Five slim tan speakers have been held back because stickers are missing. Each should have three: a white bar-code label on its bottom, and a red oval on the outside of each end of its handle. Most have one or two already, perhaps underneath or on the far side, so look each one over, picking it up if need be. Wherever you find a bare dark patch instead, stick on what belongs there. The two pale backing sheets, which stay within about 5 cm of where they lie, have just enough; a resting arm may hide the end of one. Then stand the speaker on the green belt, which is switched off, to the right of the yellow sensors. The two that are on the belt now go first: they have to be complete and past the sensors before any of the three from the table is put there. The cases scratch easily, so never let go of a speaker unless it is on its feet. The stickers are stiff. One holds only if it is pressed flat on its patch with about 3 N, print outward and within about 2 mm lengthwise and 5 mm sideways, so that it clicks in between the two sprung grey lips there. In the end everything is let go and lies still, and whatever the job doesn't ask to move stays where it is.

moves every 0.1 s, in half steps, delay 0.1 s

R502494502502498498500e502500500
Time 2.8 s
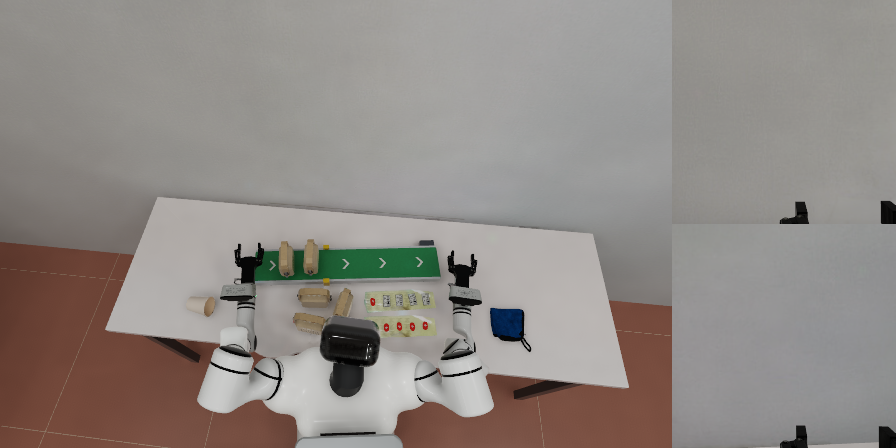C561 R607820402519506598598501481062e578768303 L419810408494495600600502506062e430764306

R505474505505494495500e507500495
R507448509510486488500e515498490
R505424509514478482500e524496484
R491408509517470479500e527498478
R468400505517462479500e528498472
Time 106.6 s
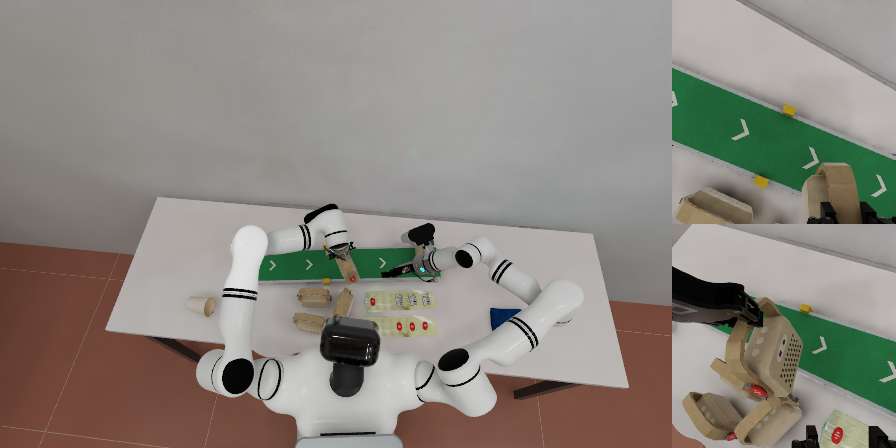C561 R538789372454586520583533545045e613705318 L501789387503596528593486535022e450692347

R524500523483526480500 L526518523511532506490e509530505
R521500521483526482500 L523520521511530506490
R521500521485526482500 L525520521511530506490
R521500519485528480500 L524520525513532508490
R521500519487528480500 L526522525513532508490
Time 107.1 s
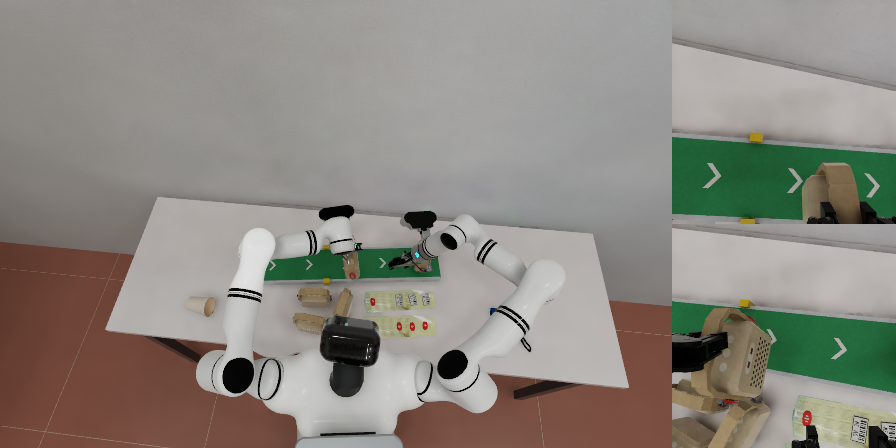C561 R545790377474595515596524516045e605699328 L507793394507593537600491504022e453698347

R519500521489528479500 L532534526513532508490
R521502519489528479500 L533544530511530508490
R510500511494514489500 L520534515507516505490e512544500
R505500507497510492500 L515532508502504502490e508544499
R509504507497512490500 L509540509
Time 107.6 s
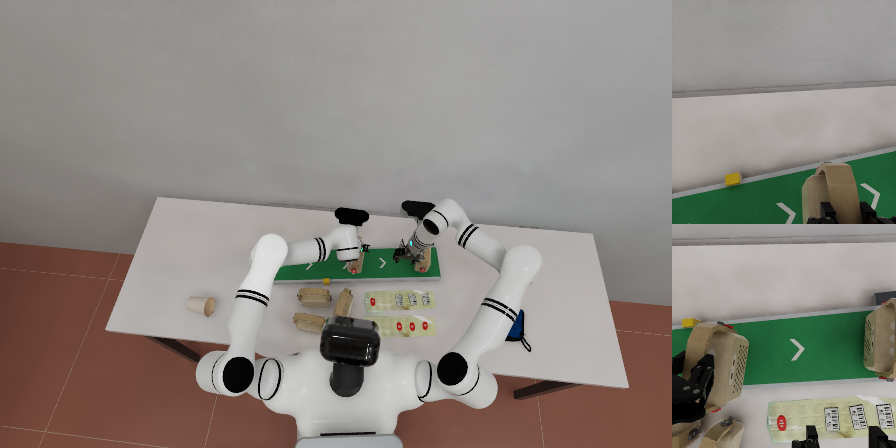C561 R550790381491599510599510493045e595696335 L514800400510589544598498481022e458705347

R507502507497510490500 L509540507500502500490
R505502505497508492500 L511532504
R505502505497508494500 L507526507
R505502503497506496500 L505518505
R504502501499504496500 L505516503
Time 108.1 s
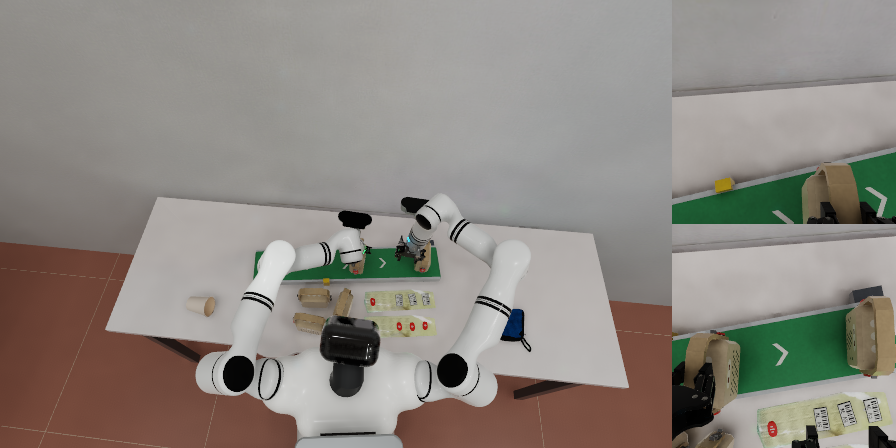C561 R552790383498600508599504484045e591696338 L516808402510589545598499480022e461712346

R504502501499504496500 L505516503
R502502502499504496500 L502516502
R502502502497504496500 L504516501
R504502501497504496500 L503514504e505522495
L502510502e501518496
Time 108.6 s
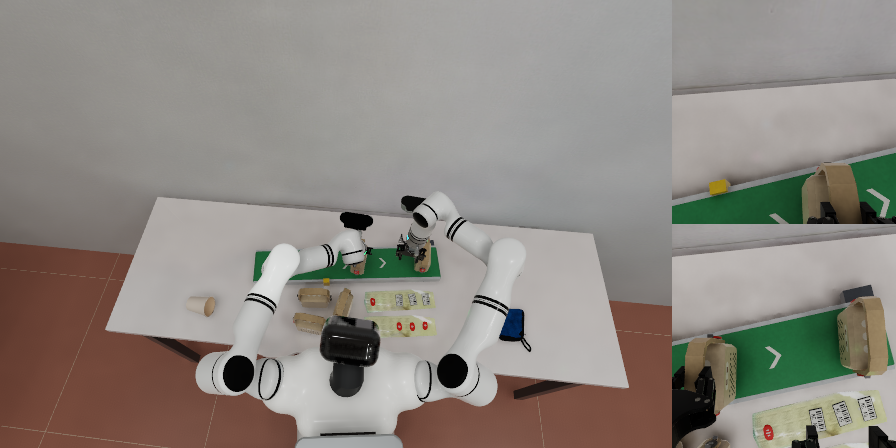C561 R553790384501600507598501480045e589696339 L517811403510589545598499479022e463715345

L498506500
hold
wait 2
L498504502
L500508500
L502510498
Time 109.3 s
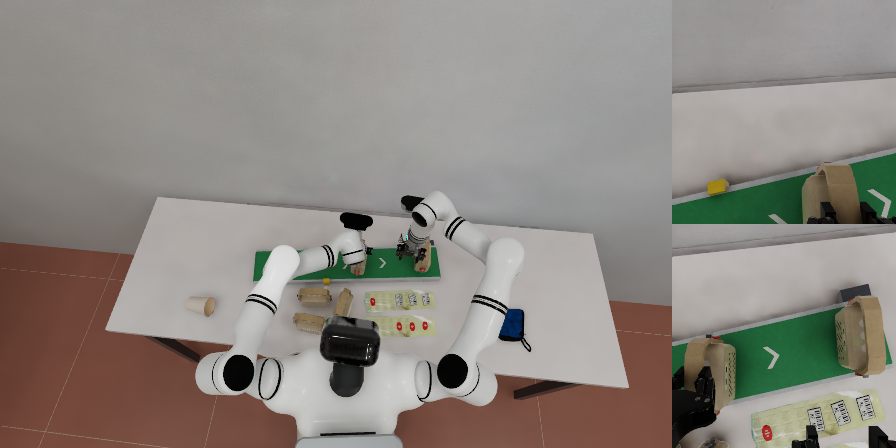C561 R553790384501600506598500479045e588696339 L517812403510589545598499480022e463717345

L502510498
L498508500
L498508500
L500508500
L500512498
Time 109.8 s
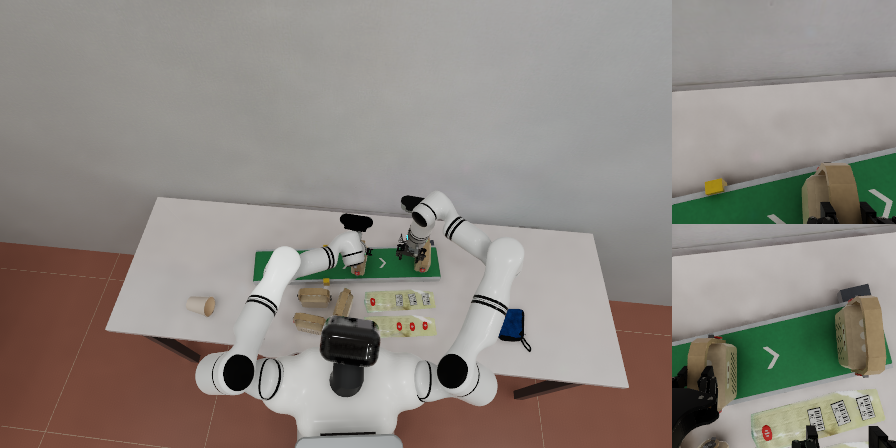C561 R553790384502600506598500479045e588696339 L517813403510589545598499480022e464718344

L500500500
L500500500500500500490
hold
L500500498
hold
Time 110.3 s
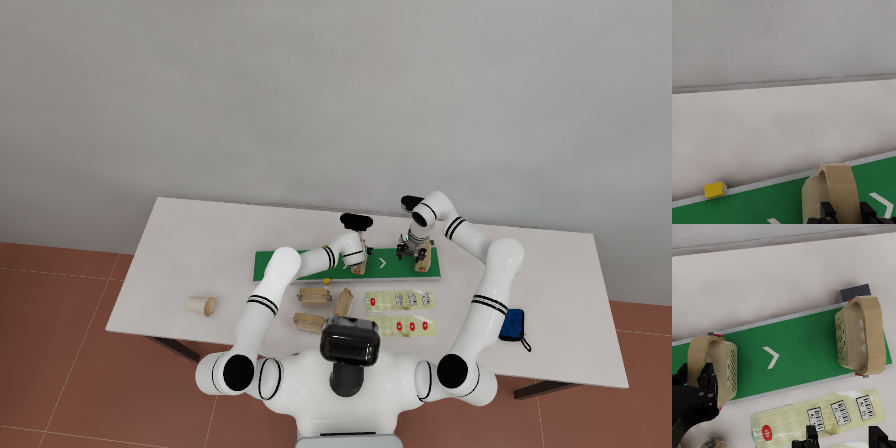C561 R553790384502600506598500479045e588696339 L517813404511588545598499480022e464719344

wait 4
L500502500
L500502500500500500521
L500502500500500500521
L500502500500500500518
hold
